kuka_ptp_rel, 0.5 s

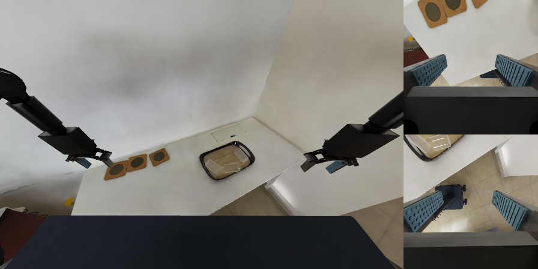R joints 30 3 -113 106 115 32, 334 -434 452, 1 3 -100, -5 -100 -3, 84. L joints -24 6 -110 79 -110 151, 376 439 410, 2 -1 -100, 2 -100 1, 84. Torso joints 351. Base. Camera 109 -2 844, 74 0 -68, 0 -100 0

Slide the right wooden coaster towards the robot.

SET_base({forward 20.6, left 12.6, turn_left -1.71})
